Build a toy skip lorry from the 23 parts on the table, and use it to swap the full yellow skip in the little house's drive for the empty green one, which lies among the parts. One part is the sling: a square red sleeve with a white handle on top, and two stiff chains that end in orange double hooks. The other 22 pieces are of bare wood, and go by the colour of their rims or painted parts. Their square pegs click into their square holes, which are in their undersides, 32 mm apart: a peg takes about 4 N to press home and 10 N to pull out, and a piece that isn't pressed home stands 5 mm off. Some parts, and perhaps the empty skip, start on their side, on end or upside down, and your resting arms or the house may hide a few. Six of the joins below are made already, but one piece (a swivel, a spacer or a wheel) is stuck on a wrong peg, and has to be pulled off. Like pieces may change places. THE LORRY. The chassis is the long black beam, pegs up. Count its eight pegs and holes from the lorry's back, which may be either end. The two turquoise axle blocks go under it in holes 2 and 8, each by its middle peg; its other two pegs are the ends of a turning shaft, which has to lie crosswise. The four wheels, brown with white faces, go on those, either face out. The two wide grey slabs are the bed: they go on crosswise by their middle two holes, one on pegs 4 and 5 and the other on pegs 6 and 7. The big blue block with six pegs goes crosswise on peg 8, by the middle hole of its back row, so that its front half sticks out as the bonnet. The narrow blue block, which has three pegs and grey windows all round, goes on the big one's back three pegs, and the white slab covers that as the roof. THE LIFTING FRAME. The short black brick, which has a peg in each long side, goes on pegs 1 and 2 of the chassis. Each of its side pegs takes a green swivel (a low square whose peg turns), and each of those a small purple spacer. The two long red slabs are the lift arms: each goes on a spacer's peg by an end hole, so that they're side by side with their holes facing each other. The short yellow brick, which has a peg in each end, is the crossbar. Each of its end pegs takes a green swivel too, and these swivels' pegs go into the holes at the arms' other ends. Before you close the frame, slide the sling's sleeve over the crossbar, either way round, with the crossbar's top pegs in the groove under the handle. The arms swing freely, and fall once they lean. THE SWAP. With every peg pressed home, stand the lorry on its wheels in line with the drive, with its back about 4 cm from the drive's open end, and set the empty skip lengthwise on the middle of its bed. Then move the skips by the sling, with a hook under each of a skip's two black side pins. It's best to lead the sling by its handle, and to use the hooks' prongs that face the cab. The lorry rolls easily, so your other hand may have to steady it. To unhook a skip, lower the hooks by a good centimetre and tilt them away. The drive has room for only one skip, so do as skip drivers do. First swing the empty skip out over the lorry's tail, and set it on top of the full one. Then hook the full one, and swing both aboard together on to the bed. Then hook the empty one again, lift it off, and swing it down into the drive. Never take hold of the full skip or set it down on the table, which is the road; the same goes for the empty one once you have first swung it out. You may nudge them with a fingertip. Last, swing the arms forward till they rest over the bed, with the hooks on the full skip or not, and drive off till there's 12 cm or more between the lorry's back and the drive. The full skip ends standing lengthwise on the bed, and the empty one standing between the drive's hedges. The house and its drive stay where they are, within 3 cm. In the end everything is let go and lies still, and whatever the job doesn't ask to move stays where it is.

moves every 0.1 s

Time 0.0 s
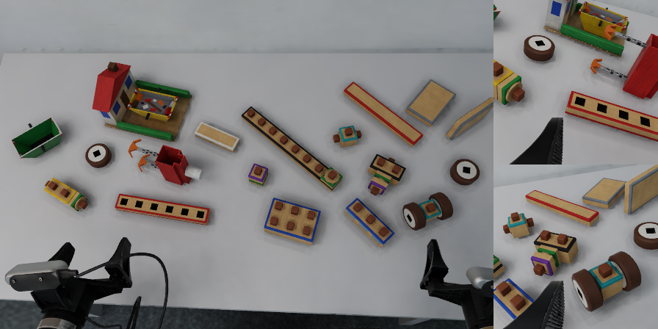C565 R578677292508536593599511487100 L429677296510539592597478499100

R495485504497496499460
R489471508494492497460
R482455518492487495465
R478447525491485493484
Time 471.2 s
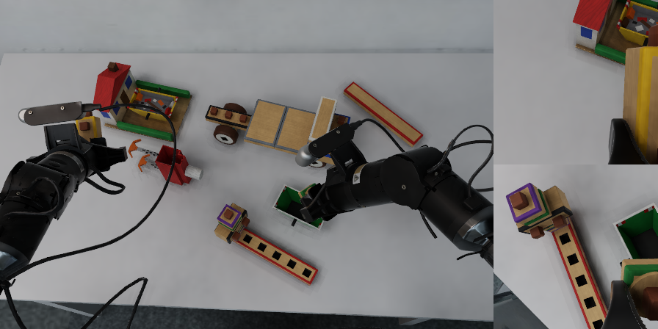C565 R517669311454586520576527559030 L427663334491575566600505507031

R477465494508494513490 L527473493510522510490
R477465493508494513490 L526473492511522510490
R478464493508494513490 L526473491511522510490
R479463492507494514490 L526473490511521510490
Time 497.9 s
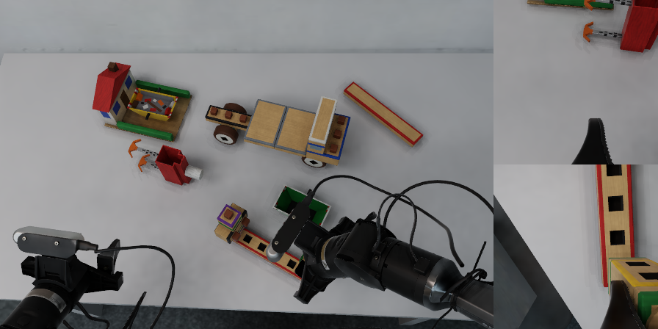C565 R517688289478596517557499582031 L432670296512565575598502482057

R500504498
R500503499
hold
hold
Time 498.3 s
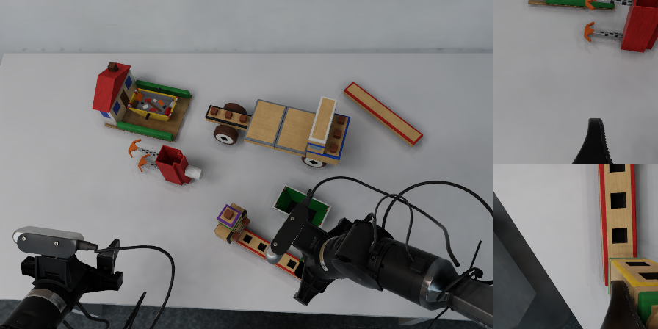C565 R517689289479596516556499583031 L431670296512565575598503482057

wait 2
R500502500
R500505499
R500505499
R500504500
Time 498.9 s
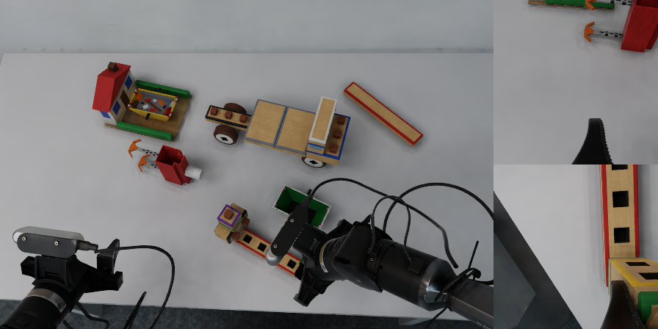C565 R517690289479596516556499583031 L431670296512565575598503482057

R500503500
R500504500
R500503500
hold
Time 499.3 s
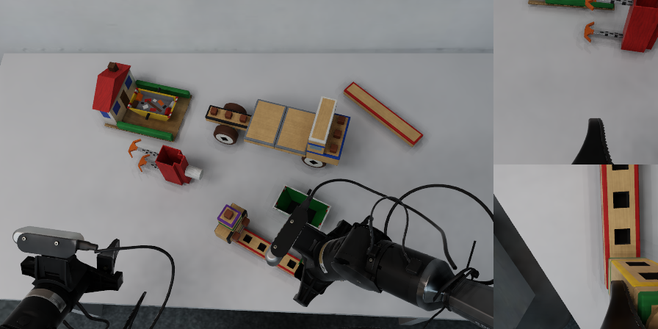C565 R517691289478596516556499583031 L431670296512565575598503482057

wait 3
R501502499
R502505498499500499490
R503506498499500498490
R504507498
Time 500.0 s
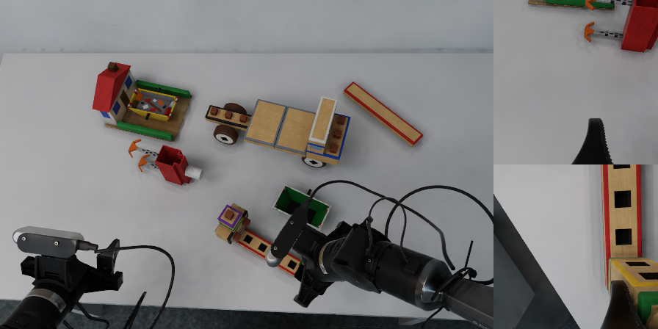C565 R517692289479596516556498583031 L431670296512565575598503482057

R505507497498500497490
R506509496498500497490
R507511496497500496490
R507512495497500496490
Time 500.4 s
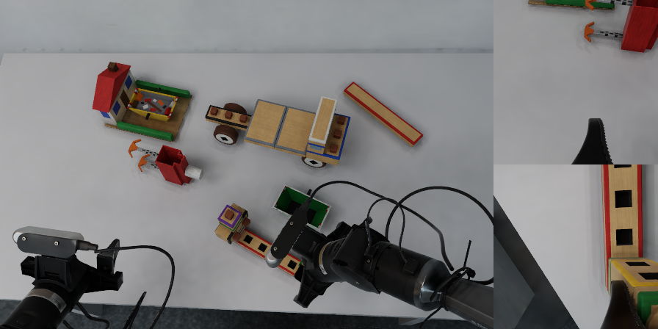C565 R517693289479596516556498583031 L431670296512565575598503482057

R509513494497500495490
R510514494496501495490
R510515493496500495490
R511517493496500494490
R511516493496501494490
R511516493496501494490
R511515493496500494490
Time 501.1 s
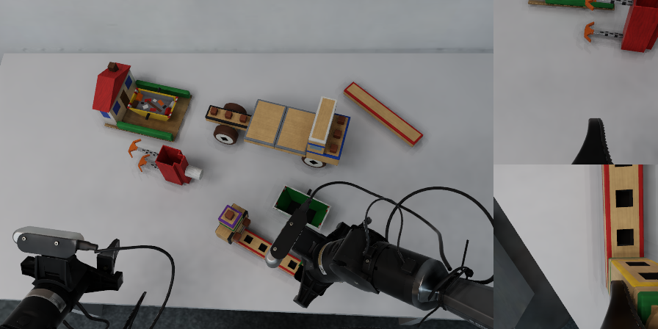C565 R517693289479597516556498583031 L431670296512565575598503482057

R511515493496500495490
R511515493496500495490
R511515493496500494490
R511515493496500494490
R511515493496501495490
R508510495497500496490
R506506496498500497490
R504502498499500499490
R501498500500500500490
R500497500
R499495501501500501490
R499495501
R500495501
R499495501
R499495501
R500495501
R499495501
R499496501
R500496501
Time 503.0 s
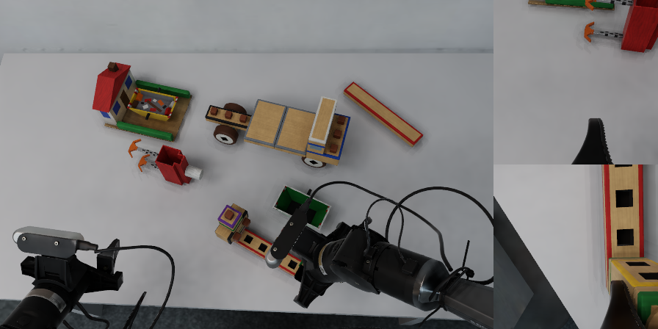C565 R517693289479596516555498583031 L431670296512565575598503482057

R499497501
R499497501
R499498501
hold
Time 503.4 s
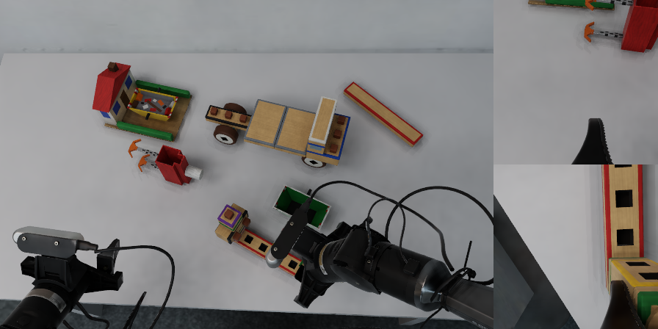C565 R517693289479596516555498583031 L431670296512565575598503482057

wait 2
R500500500500492500490
R500501499500484500490
R500501498500478500490
R499501497499477500490
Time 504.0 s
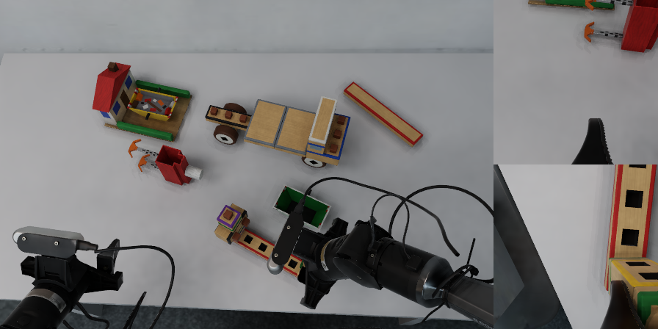C565 R517692289477596513540497592031 L431670296512565575598503482057

R500501497499476500490
R500501497499476500490
R500502497499476500490
R499503497498476500490
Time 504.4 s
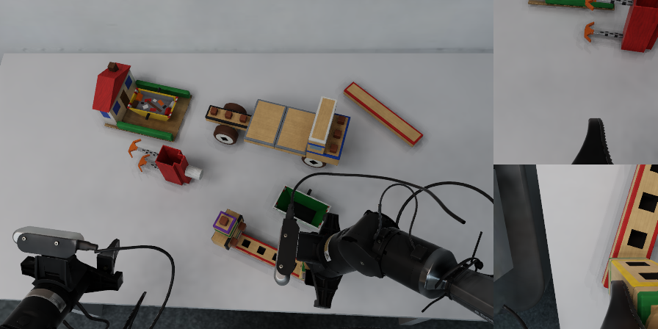C565 R517692288473596507514497599031 L431670296512565575598503482057

R499504498498484499490
R500503498498492499490
R500503498
R500504498
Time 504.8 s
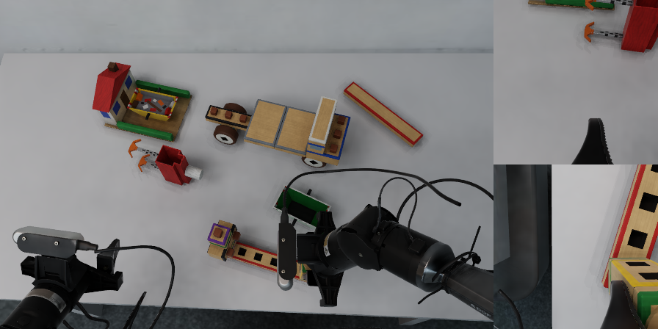C565 R517692288473596504503497600031 L431670296512565575598503482057

R500504498
R500504498
R501503499
R501502499
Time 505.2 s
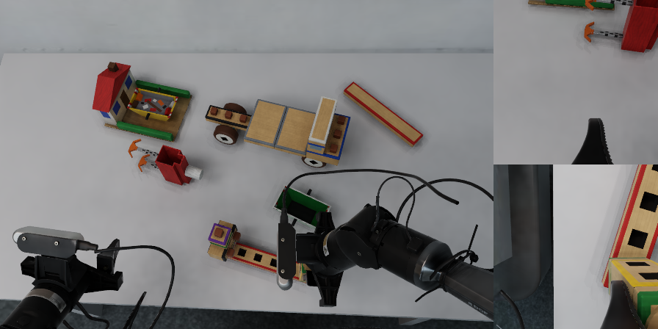C565 R517692288473596503503498600031 L431670296512565575598503482057

hold
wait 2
R500501500
R500500500
R500500500500500500528
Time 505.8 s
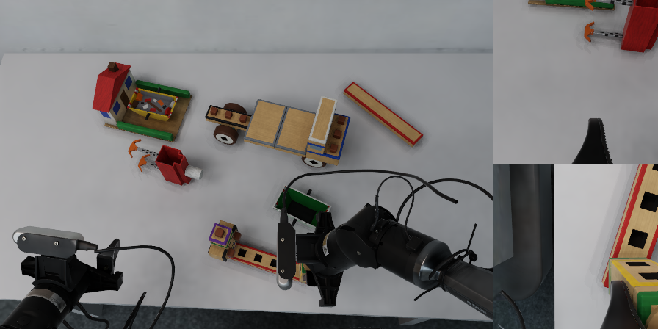C565 R517693288474596502503499600033 L431670296512565575598503482057

R500499500501500500528
R500499500501500501522
hold
hold
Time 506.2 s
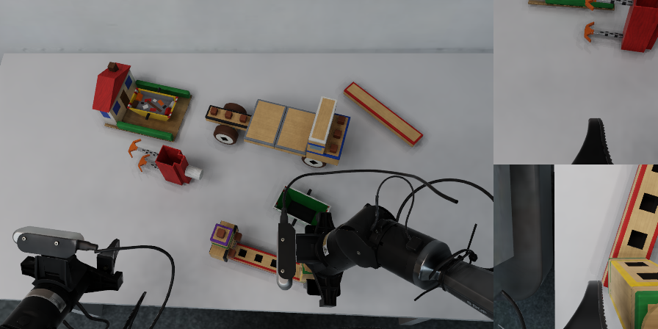C565 R517692288473596502503499600057 L431670296512565575598503482057

hold
hold
R502493500
R504485500
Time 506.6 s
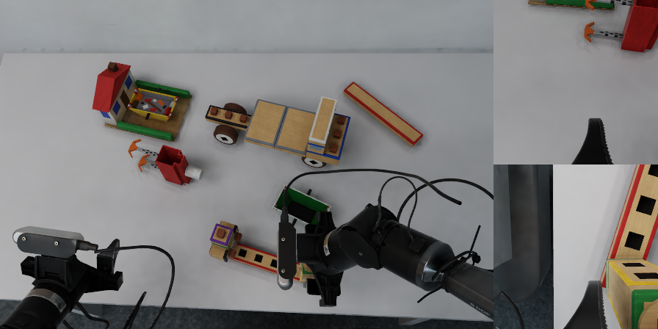C565 R517691288472596503504498600057 L431670296512565575598503482057

R507476500
R510470500
R512467499
R513467499
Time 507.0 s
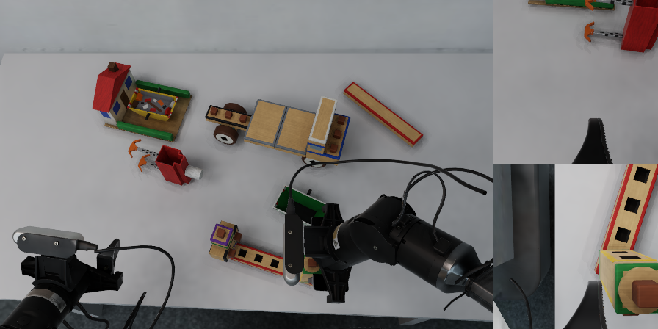C565 R519681288471595504503497600057 L431670296512565575598503482057

R503462505502501501500
R493457511504502505500
R482468519503504505500
R475481525502505503500
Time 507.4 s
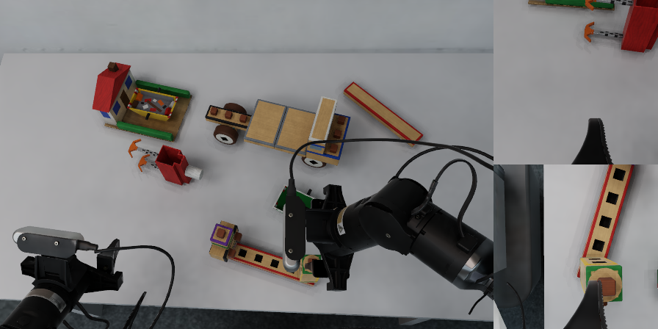C565 R515669293465593509505493600057 L431670296512565575598503482057

R471492528500506502500
R480499519499504500500
R478500520499504501500
R473500524500504502500
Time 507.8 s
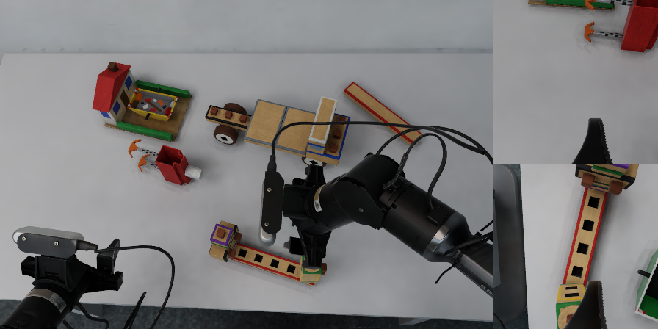C565 R508668300464593510510493599057 L431670296512565575598503482057

R467501529500505502500
R475501522500504502500
R474503521500505502500
R471504523500505503500
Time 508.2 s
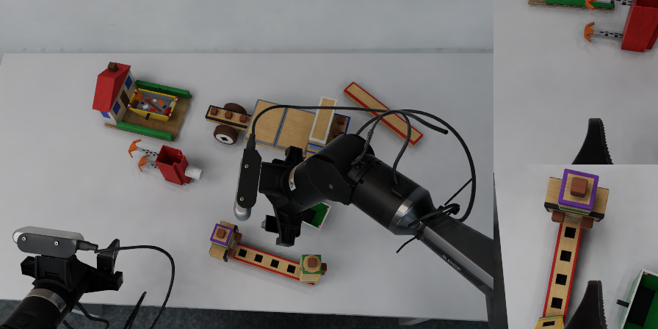C565 R500668308463592512514493599057 L431670296512565575598503482057

R465505527499505503500
R474504520500504502500
R473506519499504503500
R470508520499505503500
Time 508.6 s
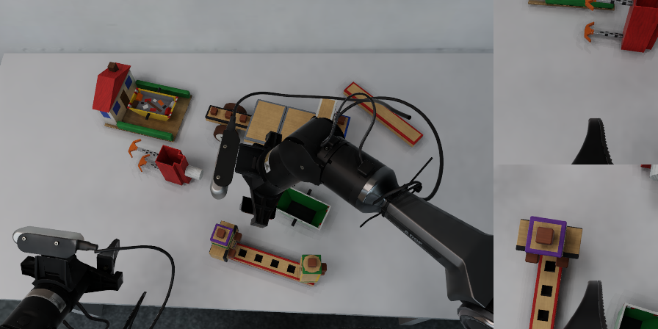C565 R491670316461591513519494598057 L431670296512565575598503482057

R465510525500505504500
R473508518500504503500
R473509518500504503500
R470511519499504504500
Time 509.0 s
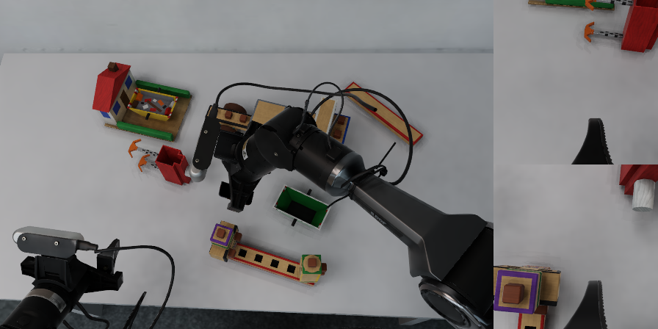C565 R483673324459590515524494597057 L431670296512565575598503482057

R465514523499505504500
R474512516499504503500
R474514515499504503500
R471516518500505504500
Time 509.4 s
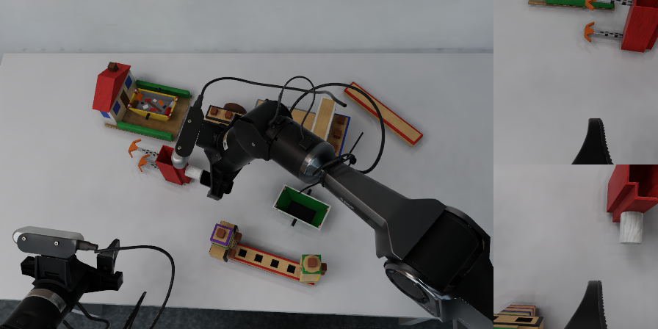C565 R475678330457589517528496596057 L431670296512565575598503482057

R468517520500505505500
R475514514499504504500
R478514510499503503500
R480513508500503502500
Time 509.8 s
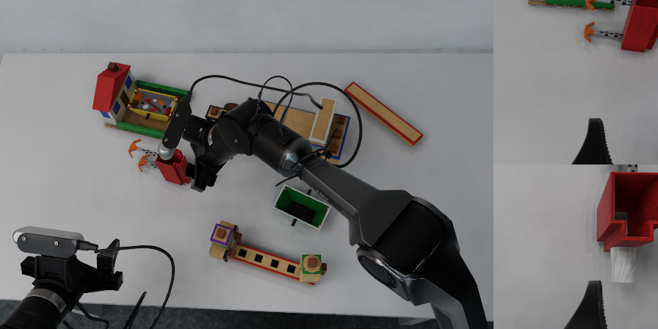C565 R468684336455588518532497595057 L431670296512565575598503482057

R481513507500502502500
R484513506
R490508504
R491507503500501501500
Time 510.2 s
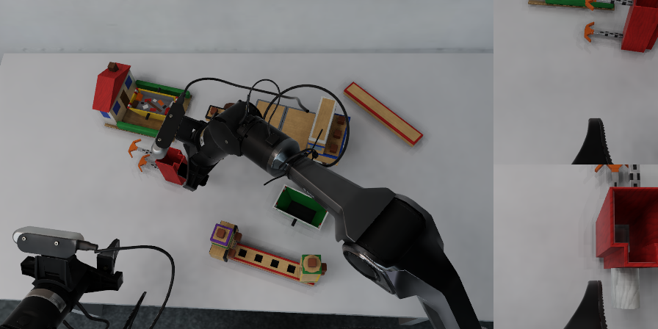C565 R464688338455587518533498594057 L431670296512565575598503482057

R492506502
R491507501
R491508501
R491508500
